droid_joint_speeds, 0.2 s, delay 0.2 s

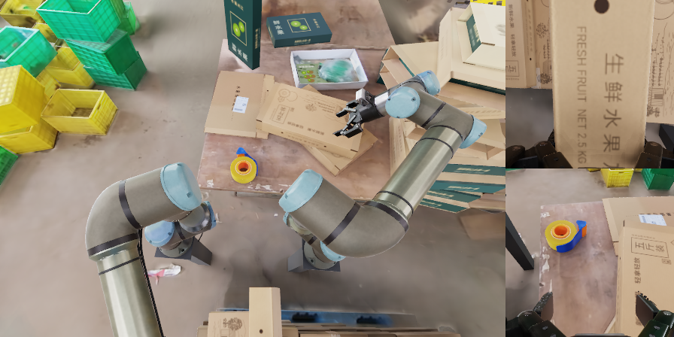R joints 50 -103 97 -66 -59 -306, 419 -320 662, 13 58 -81, 99 -16 5, 88. L joints -64 -82 97 -106 -77 -157, -395 -85 512, 9 -21 -97, -7 97 -21, 73. Camera -170 -31 1363, 47 3 -88, 7 -100 0

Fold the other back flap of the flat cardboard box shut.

[0.00, 0.00, 0.00, 0.00, 0.00, 0.00, 0.00, -0.04, 0.09, -0.02, -0.11, 0.06, -0.04, 0.61]
